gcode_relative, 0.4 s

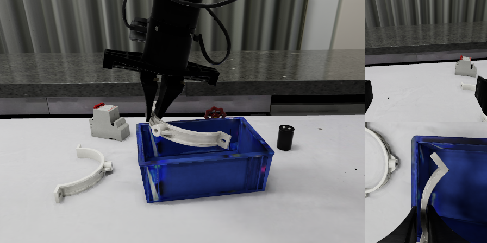R 350 20 116, 12 25 -96, 21 -95 -22, 6. L 187 294 193, 100 -1 -9, -2 -100 -5, 100. Camera -11 -19 252, 92 -1 -38, -1 -100 -1

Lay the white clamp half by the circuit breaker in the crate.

T1 G91 G1 X-0.3 Y-0.3 Z-46.8 A0.2 B-0.4 C-0.1 S0.0
